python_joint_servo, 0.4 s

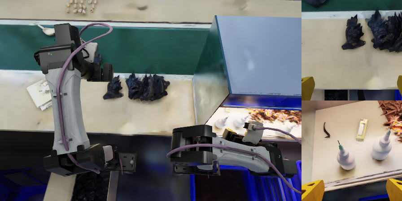R joints -96 58 39 -71 -52 -85, 116 -335 138, 79 -8 -61, -16 -99 -7, 69. L joints 13 78 97 -83 6 11, 275 237 291, 44 0 -90, 1 -100 1, 94. Camera -82 13 810, 44 2 -90, 4 -100 0
right.servo_j([-1.677, 1.017, 0.685, -1.239, -0.915, -1.483])
right.gripper.move(0.069)
left.servo_j([0.227, 1.359, 1.691, -1.456, 0.097, 0.186])
left.gripper.move(0.094)

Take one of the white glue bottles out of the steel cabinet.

right.servo_j([-1.654, 0.910, 0.595, -1.200, -0.870, -1.467])
